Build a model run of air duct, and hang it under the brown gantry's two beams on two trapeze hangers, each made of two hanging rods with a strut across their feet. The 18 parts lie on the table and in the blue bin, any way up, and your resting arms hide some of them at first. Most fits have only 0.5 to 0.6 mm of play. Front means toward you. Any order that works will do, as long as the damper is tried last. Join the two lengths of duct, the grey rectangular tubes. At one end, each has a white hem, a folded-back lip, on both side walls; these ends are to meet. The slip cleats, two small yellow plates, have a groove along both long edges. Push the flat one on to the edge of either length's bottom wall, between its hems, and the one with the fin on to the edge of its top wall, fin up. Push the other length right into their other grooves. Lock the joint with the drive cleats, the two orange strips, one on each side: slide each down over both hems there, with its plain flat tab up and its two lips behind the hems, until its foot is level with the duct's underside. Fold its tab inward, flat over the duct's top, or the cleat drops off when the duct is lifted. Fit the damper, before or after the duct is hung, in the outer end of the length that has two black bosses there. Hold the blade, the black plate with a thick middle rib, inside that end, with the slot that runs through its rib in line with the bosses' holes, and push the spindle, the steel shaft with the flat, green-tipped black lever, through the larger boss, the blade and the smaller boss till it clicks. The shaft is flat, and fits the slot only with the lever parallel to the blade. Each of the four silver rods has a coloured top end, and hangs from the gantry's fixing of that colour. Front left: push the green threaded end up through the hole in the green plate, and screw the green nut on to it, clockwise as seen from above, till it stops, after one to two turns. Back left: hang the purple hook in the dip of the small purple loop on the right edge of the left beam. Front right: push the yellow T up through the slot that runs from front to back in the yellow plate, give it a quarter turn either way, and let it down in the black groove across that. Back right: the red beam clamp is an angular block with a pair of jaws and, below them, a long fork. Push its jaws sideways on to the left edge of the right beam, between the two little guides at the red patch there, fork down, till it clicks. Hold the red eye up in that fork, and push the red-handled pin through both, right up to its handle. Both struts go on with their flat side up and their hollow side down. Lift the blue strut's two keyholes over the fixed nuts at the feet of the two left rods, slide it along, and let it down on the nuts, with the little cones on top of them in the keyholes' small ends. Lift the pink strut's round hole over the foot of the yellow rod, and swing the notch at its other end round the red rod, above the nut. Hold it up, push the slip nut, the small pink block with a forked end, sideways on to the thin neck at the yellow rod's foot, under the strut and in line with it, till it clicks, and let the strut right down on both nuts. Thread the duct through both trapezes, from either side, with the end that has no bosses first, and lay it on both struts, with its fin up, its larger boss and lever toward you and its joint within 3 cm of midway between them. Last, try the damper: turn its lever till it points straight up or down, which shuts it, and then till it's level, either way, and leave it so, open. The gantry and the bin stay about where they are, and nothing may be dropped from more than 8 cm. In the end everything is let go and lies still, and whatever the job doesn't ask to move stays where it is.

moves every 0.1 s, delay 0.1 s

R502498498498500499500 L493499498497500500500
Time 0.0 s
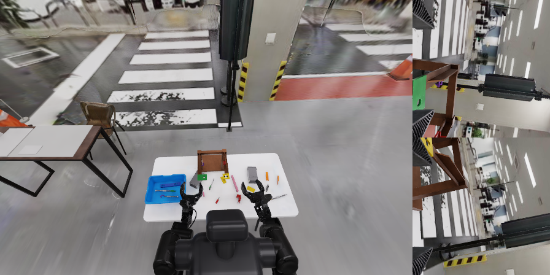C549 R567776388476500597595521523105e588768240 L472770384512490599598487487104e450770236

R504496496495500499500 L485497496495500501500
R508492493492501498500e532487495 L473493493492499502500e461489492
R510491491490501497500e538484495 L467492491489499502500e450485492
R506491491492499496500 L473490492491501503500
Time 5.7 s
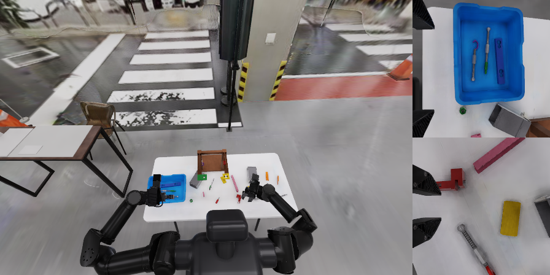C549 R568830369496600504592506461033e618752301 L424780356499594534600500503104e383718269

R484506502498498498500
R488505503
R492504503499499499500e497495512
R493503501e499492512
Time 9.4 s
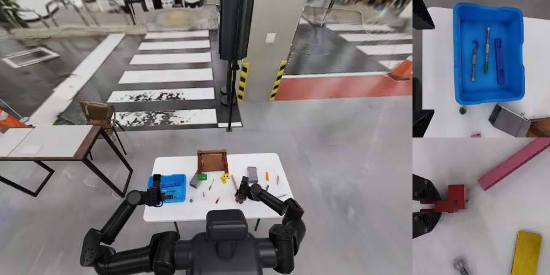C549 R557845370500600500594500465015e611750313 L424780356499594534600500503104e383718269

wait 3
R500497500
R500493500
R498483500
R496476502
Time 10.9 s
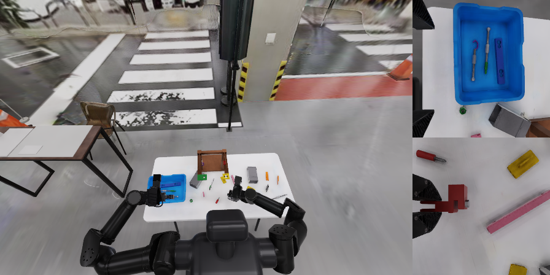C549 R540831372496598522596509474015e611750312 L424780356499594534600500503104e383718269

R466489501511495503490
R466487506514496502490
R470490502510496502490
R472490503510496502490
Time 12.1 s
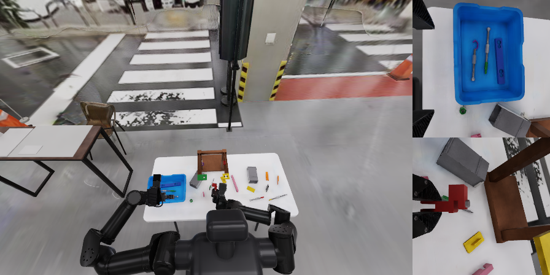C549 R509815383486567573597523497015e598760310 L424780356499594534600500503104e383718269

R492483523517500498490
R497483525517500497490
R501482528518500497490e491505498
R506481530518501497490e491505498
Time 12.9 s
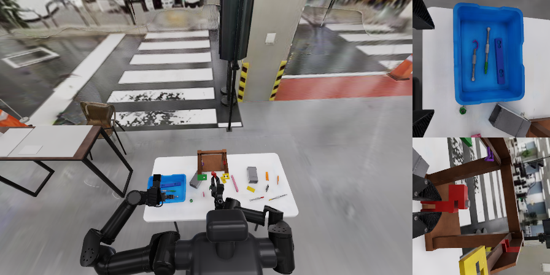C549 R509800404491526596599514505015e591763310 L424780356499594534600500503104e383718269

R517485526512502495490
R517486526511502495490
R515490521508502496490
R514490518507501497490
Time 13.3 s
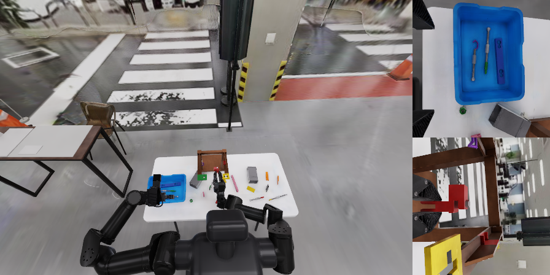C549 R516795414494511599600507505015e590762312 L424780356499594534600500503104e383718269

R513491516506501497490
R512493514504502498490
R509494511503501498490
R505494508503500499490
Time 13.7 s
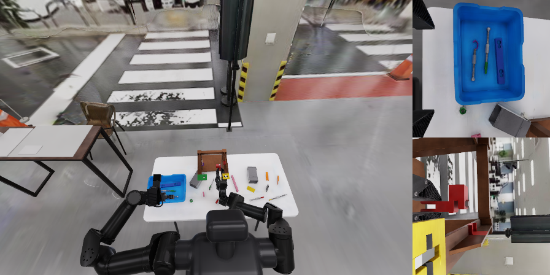C549 R520793418496506600600503504015e590761313 L424780356499594534600500503104e383718269

R505495507503501499490e498502498
R506496507e498502498
R506498506501501499490
R506497506
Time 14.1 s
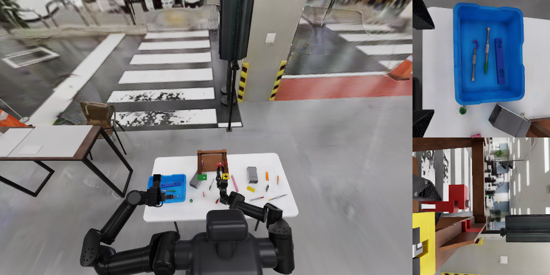C549 R521791420497502600600502503015e590762313 L424780356499594534600500503104e383718269

R507497507502501499490
R505496506
R502498503
R499497502
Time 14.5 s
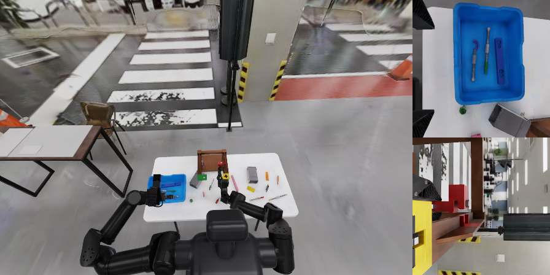C549 R523791422497501600600500503015e590761313 L424780356499594534600500503104e383718269

R499497502
R500498502
hold
hold
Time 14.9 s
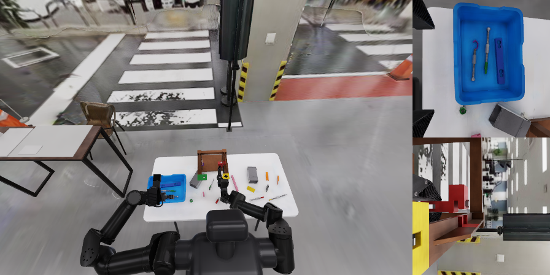C549 R523791422497501600600501503015e590761313 L424780356499594534600500503104e383718269

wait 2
R501499500499500500490
R501498499498500499490
R501498499
hold
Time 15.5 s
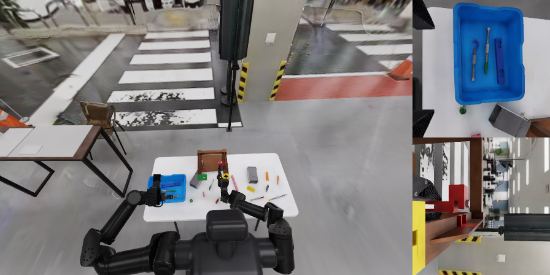C549 R523790422497502600600500503015e591761314 L424780356499594534600500503104e383718269

hold
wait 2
R502501500
R503501500
R504501500
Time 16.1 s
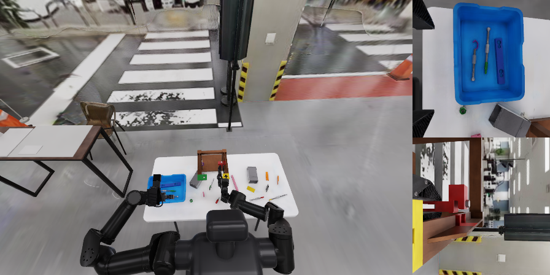C549 R524790422498502600600500502015e591761314 L424780356499594534600500503104e383718269

R504500499
R505500499
R505500500
R505500500
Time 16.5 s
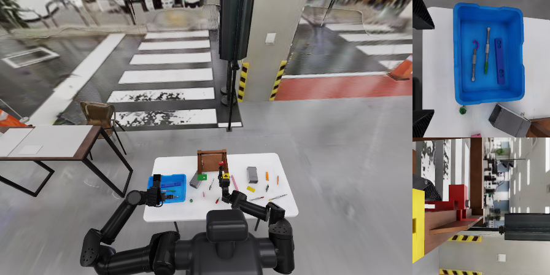C549 R526790422498502600600499502015e593760313 L424780356499594534600500503104e383718269

R504500500
R505500500
R507500500
R508500501
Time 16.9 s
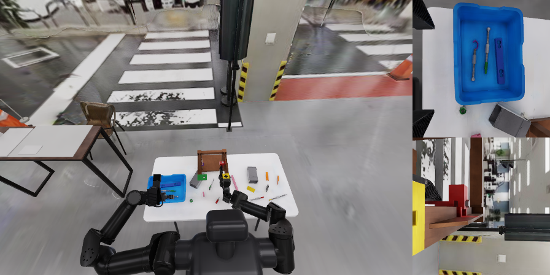C549 R526790422496502600600500504015e594760313 L424780356499594534600500503104e383718269

R500500500500500500490
hold
hold
hold
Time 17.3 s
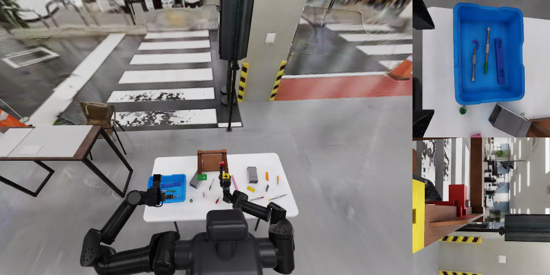C549 R527790422496503600600500504015e594760313 L424780356499594534600500503104e383718269

hold
R502500500
R503500500
R505500501501500500490
R507500501502501500490
R508500501
R500500500500500500490
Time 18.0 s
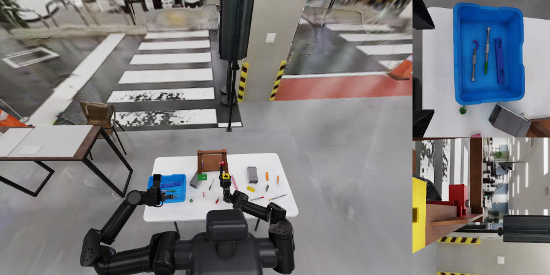C549 R527790422496501600600499504015e594760313 L424780356499594534600500503104e383718269

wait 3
R499500500
R498500500
R495500500501501500490
R492500501
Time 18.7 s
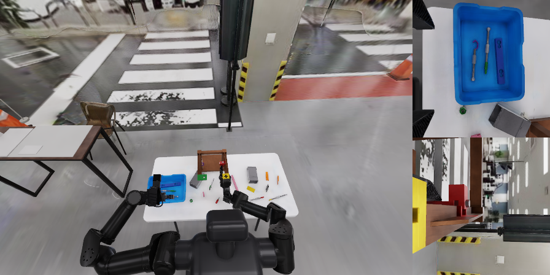C549 R527790422496501600600499504015e594760313 L424780356499594534600500503104e383718269

R493500500
R496500500500501501490
R496500500
R495499500
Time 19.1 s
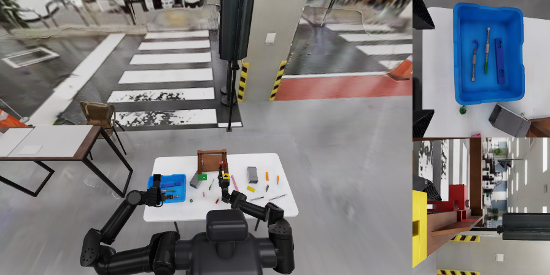C549 R524790422498501600600500502015e591761313 L424780356499594534600500503104e383718269

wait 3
R500500500
R501501499499500499490
R503501499
R504500500
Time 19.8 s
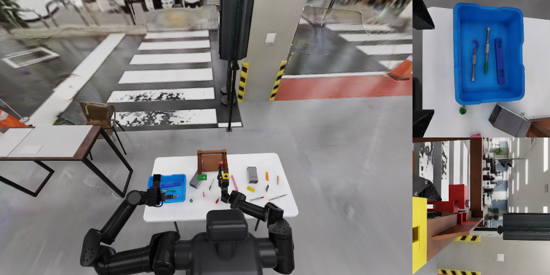C549 R524791422498501600600499502015e591761313 L424780356499594534600500503104e383718269

R504499500
R504499500
R505499500
R505499500
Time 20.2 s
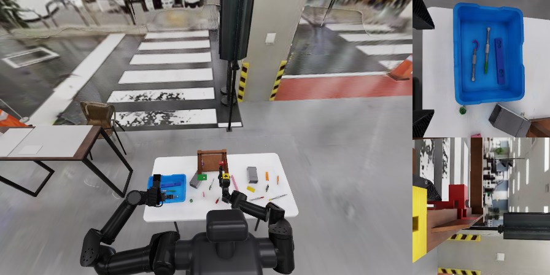C549 R526790422498501600600499502015e593761313 L424780356499594534600500503104e383718269

R505500500
R507500500
R507500500
R505500500
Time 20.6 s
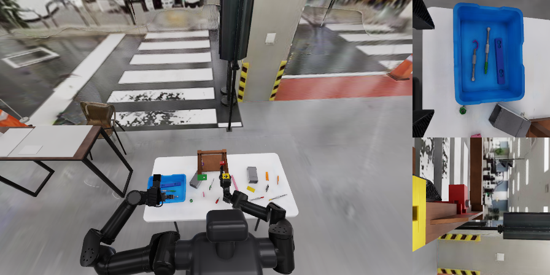C549 R528790422498501600600499502015e594760313 L424780356499594534600500503104e383718269

R502500500
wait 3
R502500500
R502500499
hold
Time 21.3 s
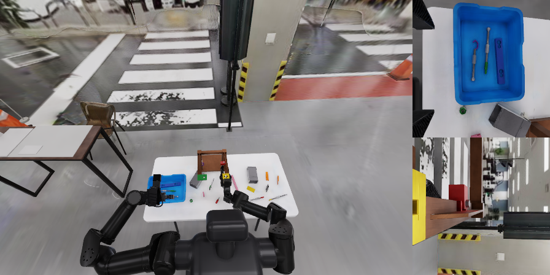C549 R529790422498501600600499502015e594760313 L424780356499594534600500503104e383718269

hold
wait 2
R501500500500501501514
R501500500500501501512
R501500500500500500510
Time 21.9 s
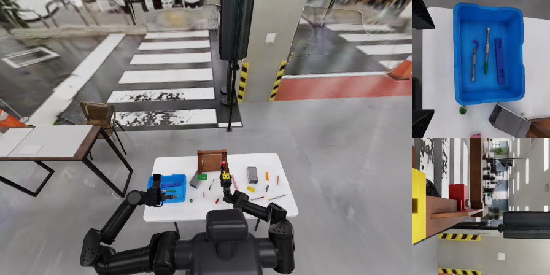C549 R529790422499501600600500501022e595760312 L424780356499594534600500503104e383718269

hold
hold
R498500500
R498500500
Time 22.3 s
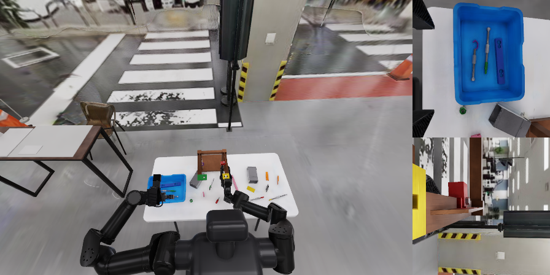C549 R529790422498502600600500502025e595760312 L424780356499594534600500503104e383718269

R498500495
R499500491
R502501482499501500500
R504502476
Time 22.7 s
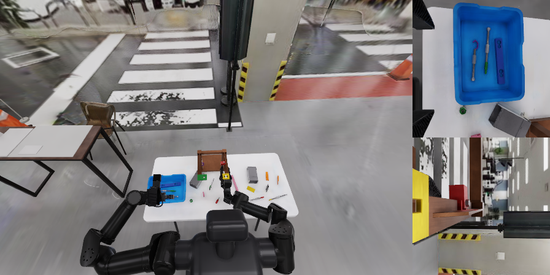C549 R529790419499502600600500501025e596760311 L424780356499594534600500503104e383718269

R511507474497503503505
R521512476494506504505
R528515481492508505500
R531514486492509506500
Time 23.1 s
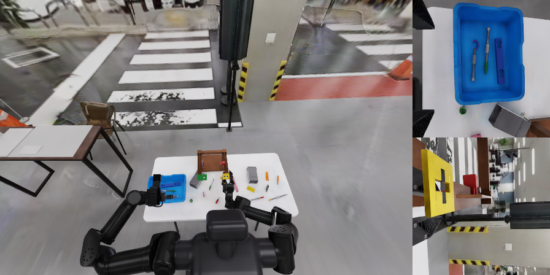C549 R537794410506510599600504493029e601761306 L424780356499594534600500503104e383718269

R529513489493509506500e509503484
R528514489493509506500e508504484
R531517488491509506500
R529515490492508505500
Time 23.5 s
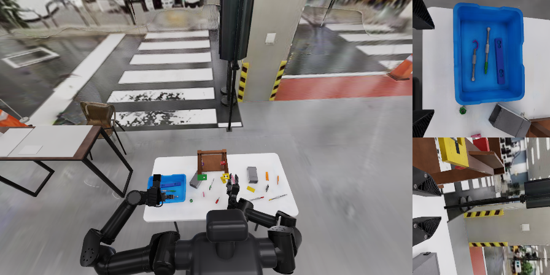C549 R549801405517522596597511480030e605761301 L424780356499594534600500503104e383718269

R528514489493509505500
R529516487492510507500
R527515488493508506500
R527513488493508506500e506502484
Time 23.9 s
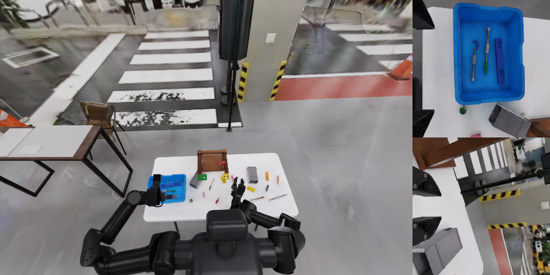C549 R560807401526534590593516467030e609761297 L424780356499594534600500503104e383718269

R528516486492510507500e506503482
R525515487493509506500
R525515486493509506500
R527516484491510507500
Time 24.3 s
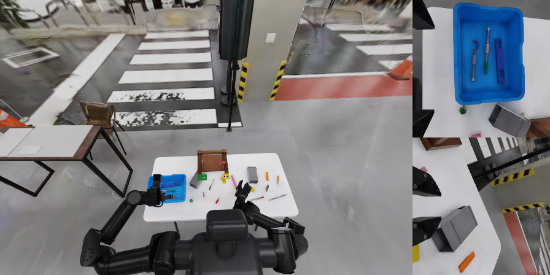C549 R569813396533545583587519455030e611761293 L424780356499594534600500503104e383718269

R522513487493508506500
R521512487493508506500e505500488
R524516483491510508500e505500486
R520512487494508506500
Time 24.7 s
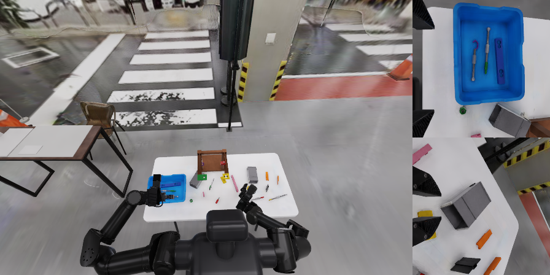C549 R578820390537559572579521442030e614760289 L424780356499594534600500503104e383718269

R520511487493508506500
R522516482490510509500
R525515482490512510500
R521515483490512511500
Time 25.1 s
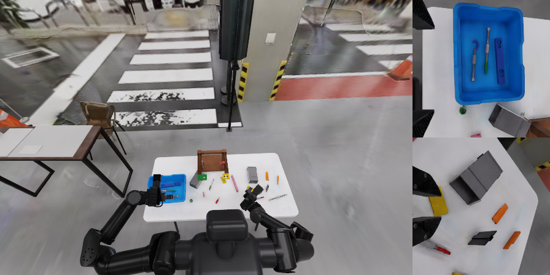C549 R586826383539572558568520430030e617759286 L424780356499594534600500503104e383718269

R518513484490512511500
R517511486490511510500
R511505493494507506500
R509504494494507507500
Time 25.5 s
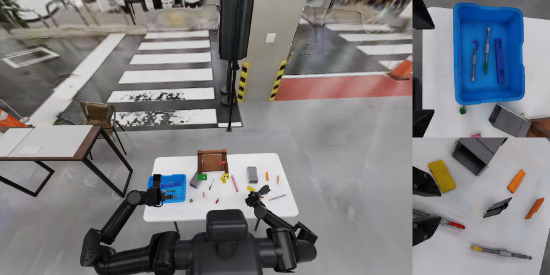C549 R592832377534584541553518417030e619757285 L424780356499594534600500503104e383718269

R508508490492508510500
R510504495495506506500
R508503496494507506500
R504505493491509511500
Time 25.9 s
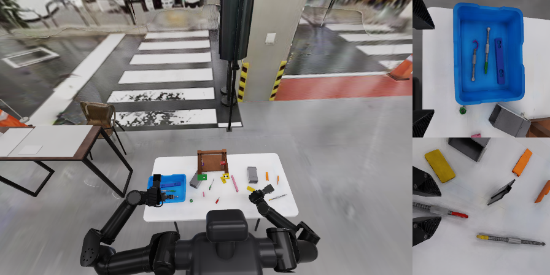C549 R594835373527592527542514410030e620756285 L424780356499594534600500503104e383718269

R505501499495506507500
R505499502495506507500
R501500499491508511500
R502496505493509511500
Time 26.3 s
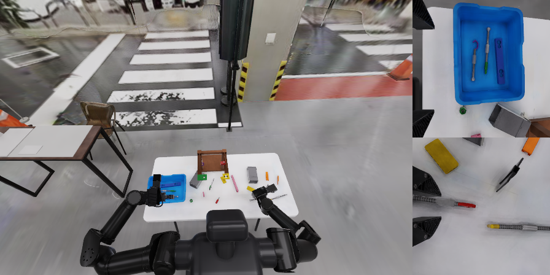C549 R594836372517597516533510406030e621756287 L424780356499594534600500503104e383718269

R500495508494507509500
R499497506495505508500e504492514
R500496508497504506500e506490514
R503496507497504504500
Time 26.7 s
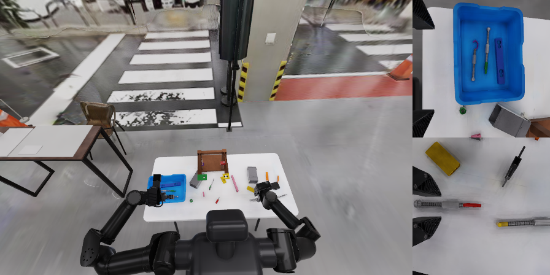C549 R592835374504600506523505403030e621754291 L424780356499594534600500503104e383718269

R501498504498502502500
R502499502
hold
hold
